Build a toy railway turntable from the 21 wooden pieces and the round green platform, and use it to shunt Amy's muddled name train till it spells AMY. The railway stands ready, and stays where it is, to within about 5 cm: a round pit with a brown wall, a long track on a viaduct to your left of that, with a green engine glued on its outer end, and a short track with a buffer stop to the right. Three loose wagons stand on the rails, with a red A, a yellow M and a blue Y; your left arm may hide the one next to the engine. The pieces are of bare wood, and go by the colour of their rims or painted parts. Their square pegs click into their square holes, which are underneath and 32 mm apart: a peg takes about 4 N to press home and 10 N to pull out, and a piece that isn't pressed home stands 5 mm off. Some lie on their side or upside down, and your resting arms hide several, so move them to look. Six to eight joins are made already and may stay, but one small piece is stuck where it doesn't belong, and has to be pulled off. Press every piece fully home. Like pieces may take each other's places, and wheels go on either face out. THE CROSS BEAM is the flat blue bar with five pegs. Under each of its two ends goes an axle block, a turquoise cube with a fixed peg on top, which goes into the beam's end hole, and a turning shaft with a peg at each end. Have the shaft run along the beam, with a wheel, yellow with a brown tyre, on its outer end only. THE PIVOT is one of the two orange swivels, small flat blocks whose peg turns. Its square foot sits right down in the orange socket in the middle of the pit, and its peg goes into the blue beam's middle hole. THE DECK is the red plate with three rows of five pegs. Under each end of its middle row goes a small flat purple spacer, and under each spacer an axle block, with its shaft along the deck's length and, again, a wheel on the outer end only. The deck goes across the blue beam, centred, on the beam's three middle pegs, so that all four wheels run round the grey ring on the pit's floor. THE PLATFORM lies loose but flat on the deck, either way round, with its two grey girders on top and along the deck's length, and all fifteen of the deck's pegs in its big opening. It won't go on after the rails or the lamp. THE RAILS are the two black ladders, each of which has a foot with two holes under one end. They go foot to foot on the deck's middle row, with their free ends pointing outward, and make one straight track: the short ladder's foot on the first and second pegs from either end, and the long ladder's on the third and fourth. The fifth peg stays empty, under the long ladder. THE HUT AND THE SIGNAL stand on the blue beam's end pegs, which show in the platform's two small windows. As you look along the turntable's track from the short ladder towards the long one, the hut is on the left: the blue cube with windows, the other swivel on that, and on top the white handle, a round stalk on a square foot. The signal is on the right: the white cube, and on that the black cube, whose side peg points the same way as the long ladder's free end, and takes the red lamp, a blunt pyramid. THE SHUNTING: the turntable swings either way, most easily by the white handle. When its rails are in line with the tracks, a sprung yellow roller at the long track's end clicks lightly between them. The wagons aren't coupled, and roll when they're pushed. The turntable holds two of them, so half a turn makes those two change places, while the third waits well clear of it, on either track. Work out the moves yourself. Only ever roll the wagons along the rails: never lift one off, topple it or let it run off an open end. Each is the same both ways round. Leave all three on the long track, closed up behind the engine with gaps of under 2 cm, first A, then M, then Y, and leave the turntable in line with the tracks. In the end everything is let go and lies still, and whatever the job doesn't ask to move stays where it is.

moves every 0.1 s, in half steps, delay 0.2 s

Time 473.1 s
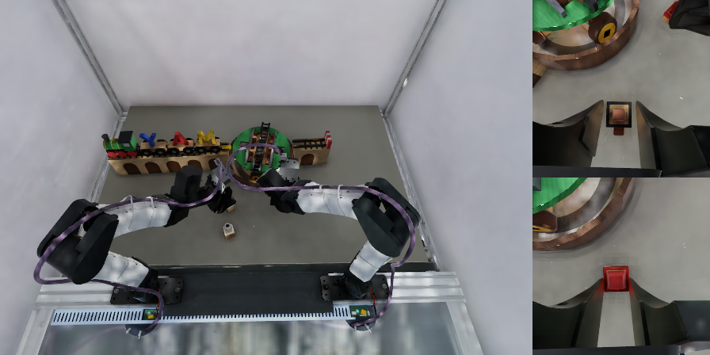C558 R517716365509571570599498489031 L474710363571550550558498419040

L497502499500500500466
L497502499500500500469
L497502499500500500469
L497502499500500500469
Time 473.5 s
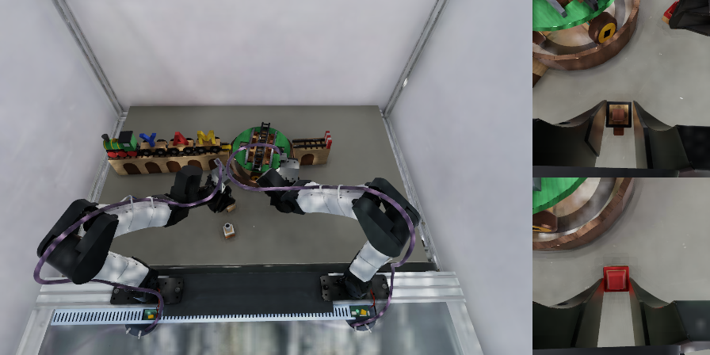C558 R517716365509571570599498489031 L474710363571550550558498419032

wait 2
R514454491493500492490 L494494487490498503490
R527408485484498482490 L490486476480498504490
R532354496485498484490 L499470463455488497490
R541322504491500490490 L510456453432480490490
R540326486493500492490 L525448444411470482490
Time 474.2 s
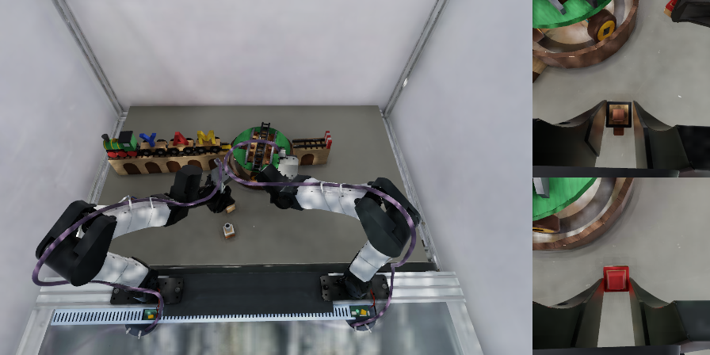C558 R516706367511573568599495489031 L473709362570553548560494420032

R531344465495500491490 L532454429395466478490
R519392448491494486490 L535466416385462479490
R514428443491490484490 L535474412379460481490
R488426441489470478490 L533482410376458486490
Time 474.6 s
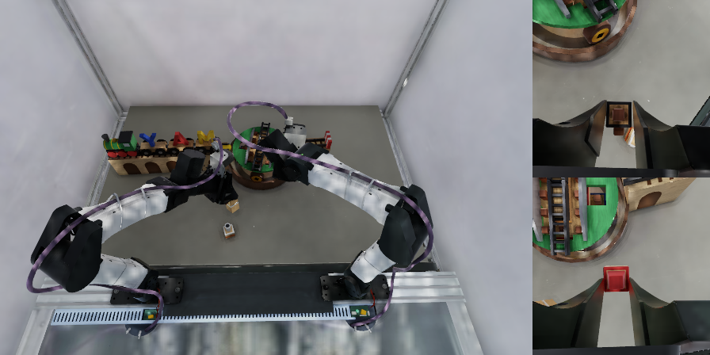C558 R517679369509571570599500487031 L478698359570560540568462438032

R463402442490452474490 L531480411377456490490
R425374448495436478490 L530474415379454494490
R408380445497428478490 L530468420380452498490
R403404432497420471490 L528462422379448502490
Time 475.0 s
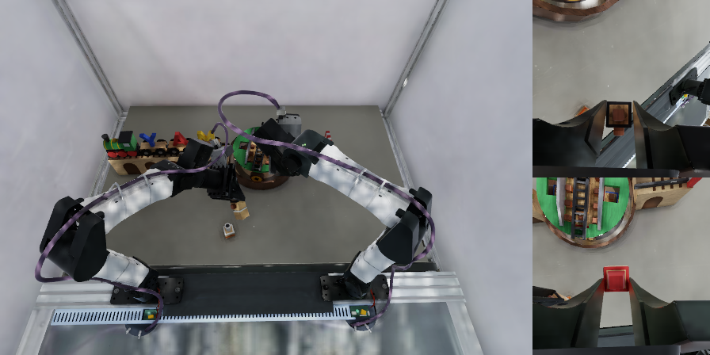C558 R509662364499571571600497503031 L483694352568570521573435480032

R402418421499412469490 L524458423378448506490
R412440399499404465490 L521450425378446513490
R425458381502396460490 L517442428378446517490
R471498373498406454490 L513432433385448521490
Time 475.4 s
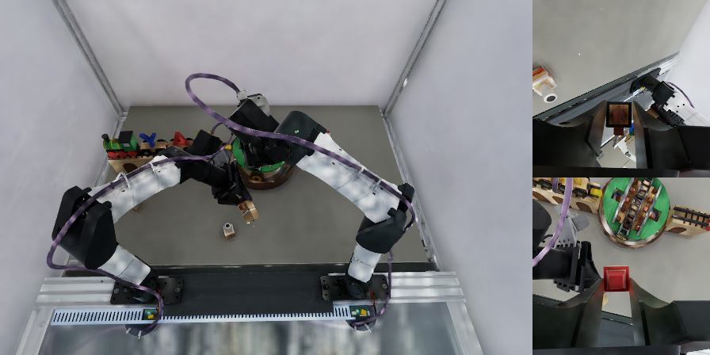C558 R490645355476569568591492540031 L488688346566575503571437531032

R504526379497416451490 L510424436391450521490
R521532420497448463490 L504430446414462518490
R524518457500472479490 L502442453433474513490
R519506481501488496490 L498466461456488507490
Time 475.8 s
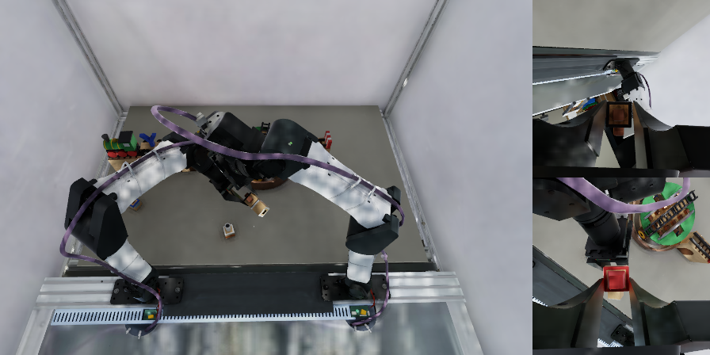C558 R484646339464575555565478573031 L491678343563576487561461569032

R515510489502492499490 L498484467470496505490
R514518490503494501490 L497492470478502503490
R510520491503494503490 L497492471482502502490
R512524490503494501490 L500492473484504501490
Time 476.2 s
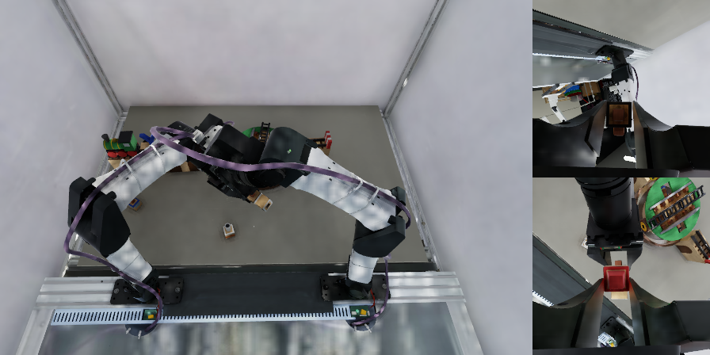C558 R486648337465577554562476575031 L491674342562576483557470576032

R517526488502494499490 L498492473484504501490
R514514490500494500490 L498492473484504501490
R508504491501494502490 L499492475485502500490
R503494495501494504490 L498496480490502501490
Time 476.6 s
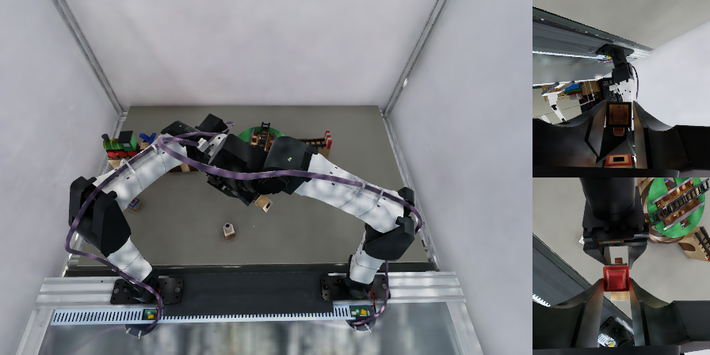C558 R488654336467578553562476575031 L491674341562576480558472577032

R505496494503494501490 L498498486494502502490
R506496494503494501490 L498498494
R508498493
R508496493
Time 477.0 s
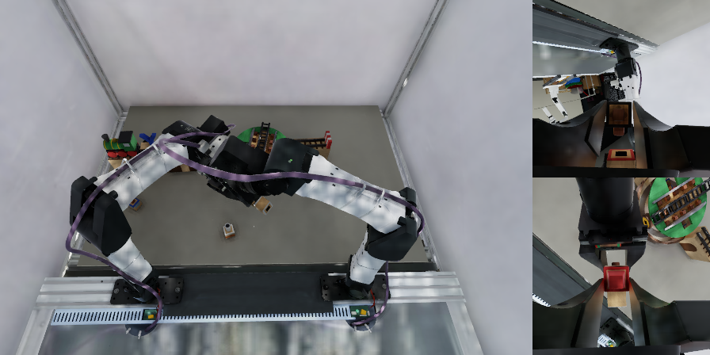C558 R488654336465577553562476575031 L491673339562575476559476577032

R503496495
R499498496
R497504497
R497506497
